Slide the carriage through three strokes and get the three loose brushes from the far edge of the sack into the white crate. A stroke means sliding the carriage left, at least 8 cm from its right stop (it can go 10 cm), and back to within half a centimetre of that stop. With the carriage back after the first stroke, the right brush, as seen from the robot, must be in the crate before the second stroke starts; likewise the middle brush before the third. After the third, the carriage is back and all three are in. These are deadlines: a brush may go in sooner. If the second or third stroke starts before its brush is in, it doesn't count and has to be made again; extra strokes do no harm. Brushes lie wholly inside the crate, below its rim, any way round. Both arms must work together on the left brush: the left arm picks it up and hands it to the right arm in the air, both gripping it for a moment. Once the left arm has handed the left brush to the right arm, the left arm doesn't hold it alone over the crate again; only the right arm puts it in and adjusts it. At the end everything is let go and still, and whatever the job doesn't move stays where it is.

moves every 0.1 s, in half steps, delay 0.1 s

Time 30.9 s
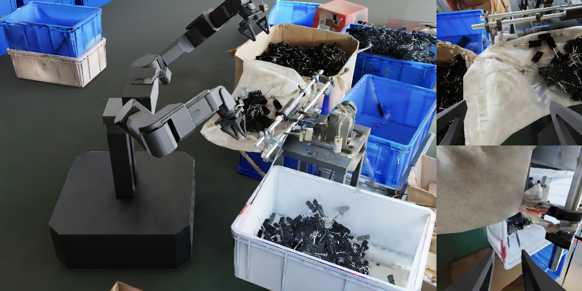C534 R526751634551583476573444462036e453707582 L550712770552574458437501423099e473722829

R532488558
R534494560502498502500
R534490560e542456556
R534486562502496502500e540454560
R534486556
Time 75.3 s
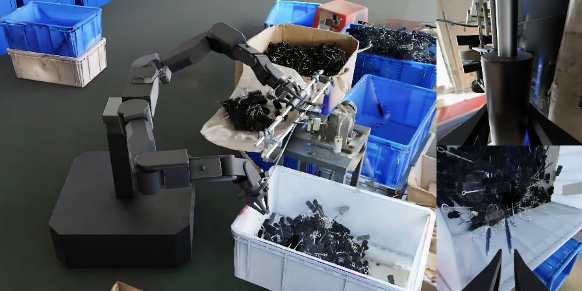C534 R541788573550581469569441459014e445736569 L584748690573551455456586526038e504706772

R474458542502494494531 L514498528502492498490
R462454546502496496531 L502498506502494500490
R454442548500494494518 L494498492
R470456536500494494500 L494496490e504504498
R472458540500494496500 L486498476e506506494
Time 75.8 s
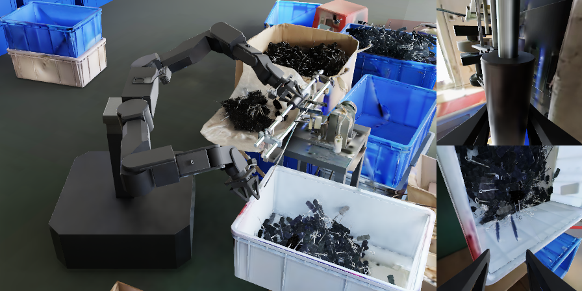C534 R531780581551581470570441459045e435736567 L585748692576551459456586525038e504706772

R460454544 L476494460
R454444548500496492500 L470496450
R470458536500496494500 L472496454
R468460538498494496500 L470496450
R460454542 L468496448
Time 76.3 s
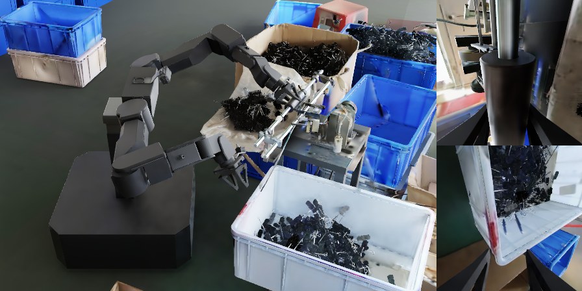C534 R522774588549582470570442459045e429737567 L581748685576551460456586525038e505707768

R462452542500494492500 L466496444
R472462532500494494500 L462498438498506500490
R476470526 L462496438
R490476518498498494500 L462496438
R498482512498498494500 L464496444e506506472
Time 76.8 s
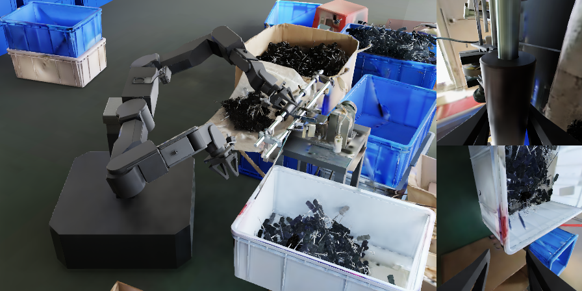C534 R515768595551581471570441459045e426737567 L575748675576551461456586525038e505707763

R500488506 L470496456e506506480
R502488504 L474496460
R500488506 L476496464
R500488504 L476496462
R502488504 L472496458
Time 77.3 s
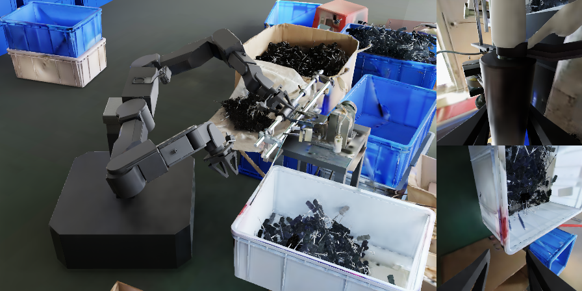C534 R515767596552581471570441460045e426737567 L573748670577551462456586525038e506708759

R502492502 L470496454496506502490
R500494500 L480496474496508502490
R500496502 L490496494496508502490
L506496520496508502490
L520496546
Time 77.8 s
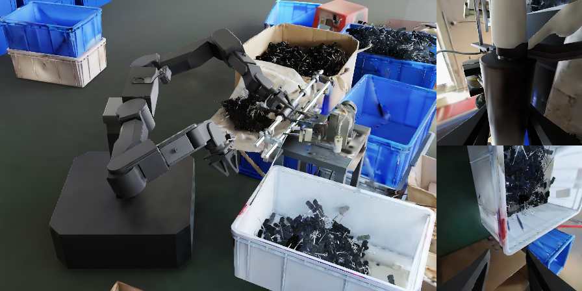C534 R515766596552580471570440461045e426737567 L573748670576551459456586525038e506709760

L520496546
L532496564e502510548
L538496572e502512552
L536494566
L538496570500494498490
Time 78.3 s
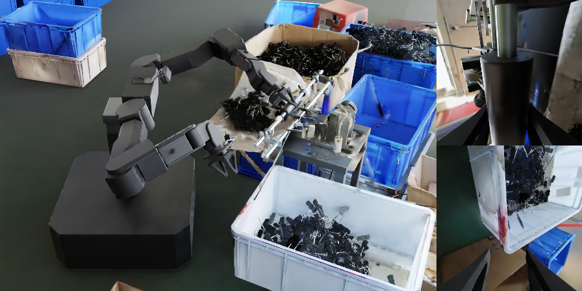C534 R514766595552580471569440460045e425737567 L578748679574551456456586526038e507710767

L540498574
L544498580500494500490
L544498580502492500490
L534498564502492500490
L530498558502492498490
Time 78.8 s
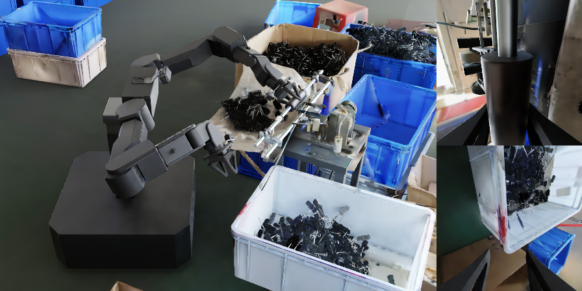C534 R514766595552580471569440460045e425737567 L583748689574551455456586526038e506711773

L514498526502494498490
L498498502502494500490
L482498470e506506486
L468496446e510508474
L456494424
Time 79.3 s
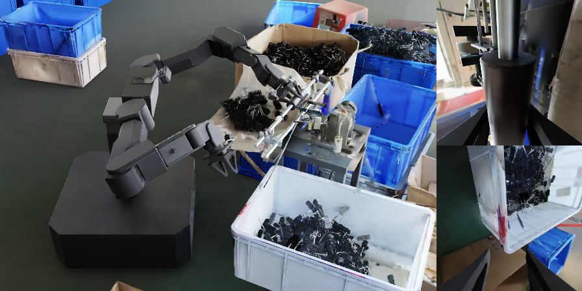C534 R514766595552580471569440460045e425737567 L583748689577551461456586525038e506712772

L450496416498506500490
L452494420498506500490
L456494428498506500490
L464496440498506500490
L466496446498506500490
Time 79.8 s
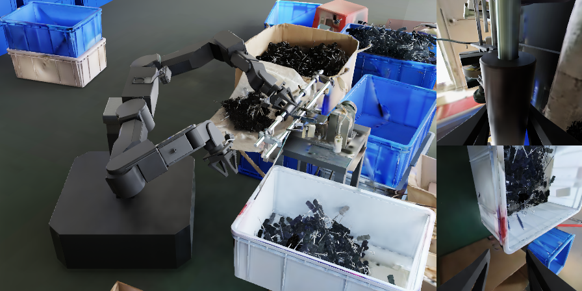C534 R514766595552580471569440460045e425737567 L575748675576551460456586525038e508712764

L472494454
L472494458
L474496462e504506480
L476496462e504508482
L472494458496506500490
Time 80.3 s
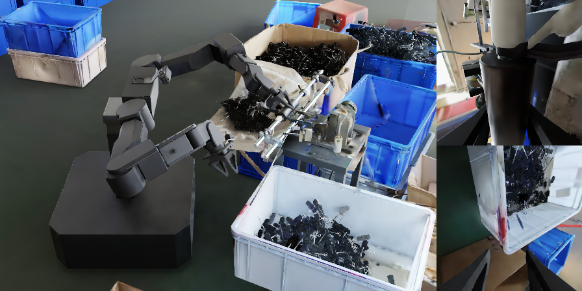C534 R515766596552580471570440460045e425737567 L573748670577551462456586525038e508713761

L470494452496506500490
L480496474496508500490
L490496494496510502490
L504496520496508502490
L520494546
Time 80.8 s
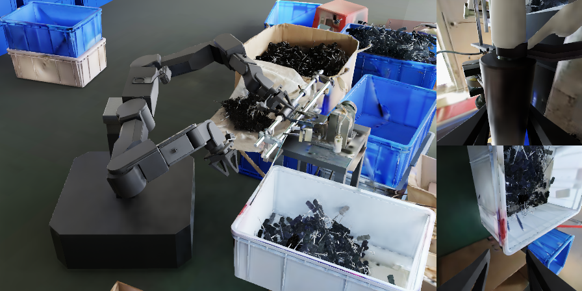C534 R515766596552580471570440461045e426737567 L573748670576551459456586526038e508714762

L520494546
L532494562
L536496570
L536496566
L540496574500494498490e498508546
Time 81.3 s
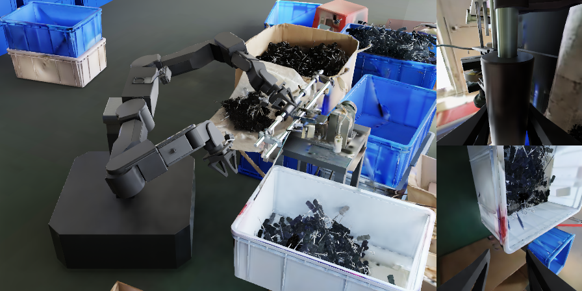C534 R514766595552580471569440460045e425737567 L577748679574551456456586526038e508714768

L540496576e496510546
L544494580500494500490
L540496574500494500490
L532496562500494500490
L530498556502494498490
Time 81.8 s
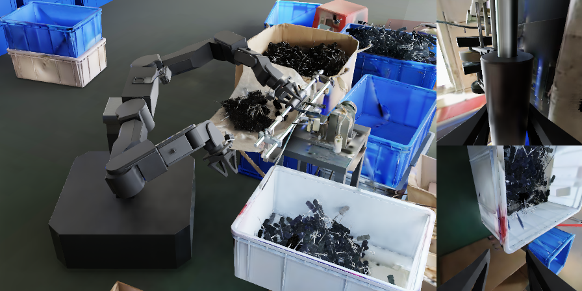C534 R514766595552580471569440460045e425737567 L584748690574551455457586526038e508716775

L510496522502494498490
L494496494502494500490
L478496464
L464498440e510506470
L454498422e512510462
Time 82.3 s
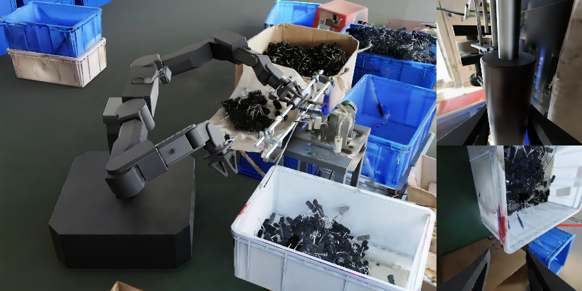C534 R514766595552580471569440460045e425737567 L583748689577551461455586526038e508716774

L448494414496508500490
L452494420496506500490
L456494428498506500490
L468494450498506500490
L474494460498506500490
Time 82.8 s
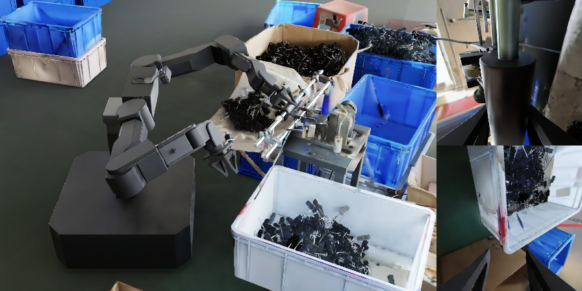C534 R514766595552580471569440460045e425737567 L576748675576551460456586526038e509717766

L478494464
L476494462
L476496464
L480494470
L480494472
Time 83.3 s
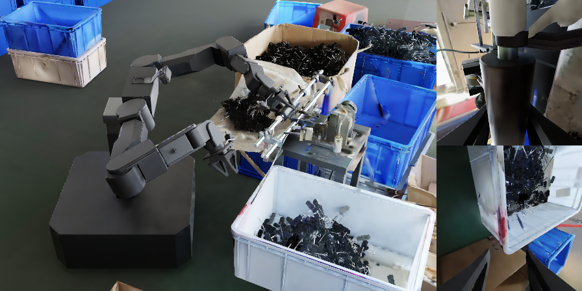C534 R514766596552580471570440460045e425737567 L573748671576551460456586526038e510717763

L482494474
L482494474
L480494470
L478496468
L478496470496506500490
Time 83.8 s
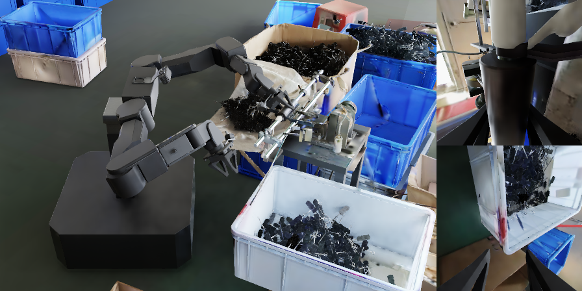C534 R515766596552580471570440460045e425737567 L573748670577551462456586525038e510717762

L478496470496506500490
L478494470498506500490
L478496470498506500490
L478494472496506500490
L478494470496506500490
L478496472498506502490
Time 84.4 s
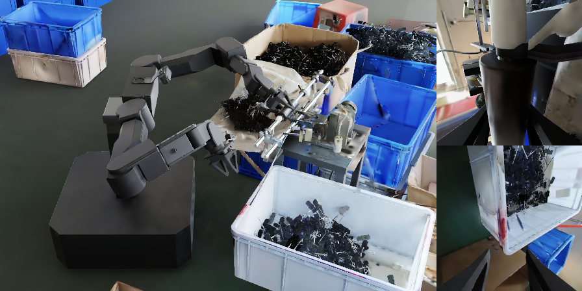C534 R515766596552580471570440461045e426737567 L573748670577551462456586525038e510717761

L478496472498508502490
L480494472496508502490
L480496474496506502490
L480496474498506502490
L480496474498508502490
L480494472496508502490
L480496474496506502490
L480496474498506502490
L480494474498508500490
L484496482496508500527
L490496494498506502527
L488492504498504500524
L498492524500500500506
L480468540
L472444560
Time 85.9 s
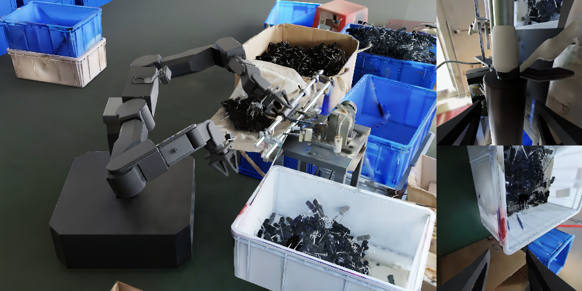C534 R515766596552580471570440460045e426737567 L567748668574552457455586526064e509715763

L476402556500496496500
L480386542
L494420526498496496500
L512466526498494496500e496494516
L520502528500492500500e504510514
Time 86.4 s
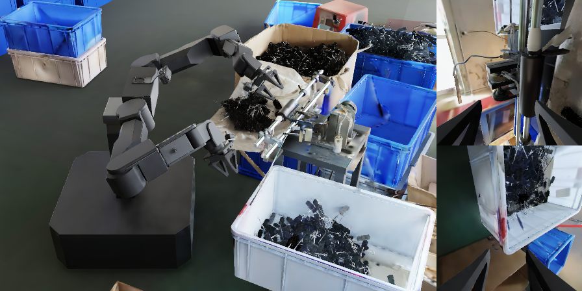C534 R515766596552580471570440460045e425737567 L560729672575550456458587527064e505707769

L520506526500494502500
L518500524
L518496526500494500500
L514496520
L510498512
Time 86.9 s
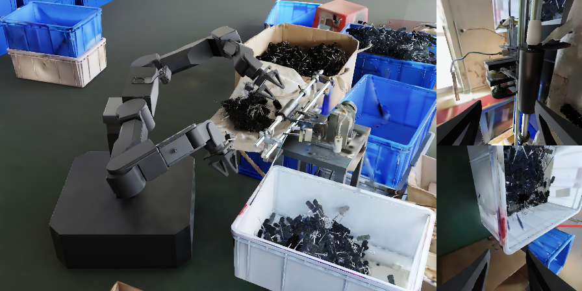C534 R515766596552580471570440460045e425737567 L561730675575550457457587525064e505708770

L506500504
L506500504
L504498504
hold
hold
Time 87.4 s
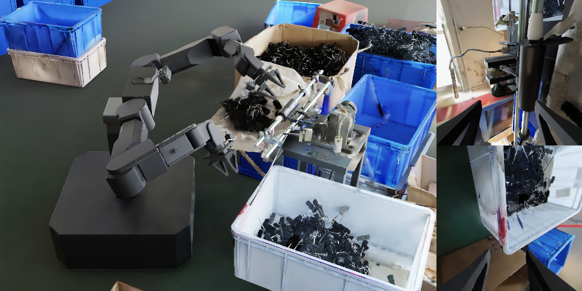C534 R515766596552580471570440460045e425737567 L562730675575550458457586526064e505708770

hold
hold
hold
hold
hold
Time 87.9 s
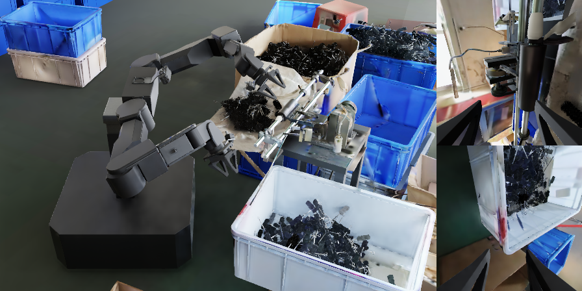C534 R515766596552580471570440460045e425737567 L562730676575550458457586526064e505708770

hold
hold
hold
hold
hold
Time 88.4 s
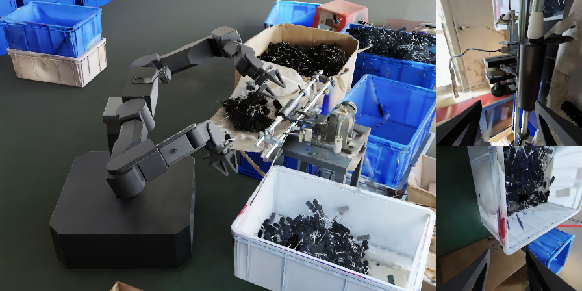C534 R515766596552580471570440460045e425737567 L562730676575550458457586526064e505708770

done
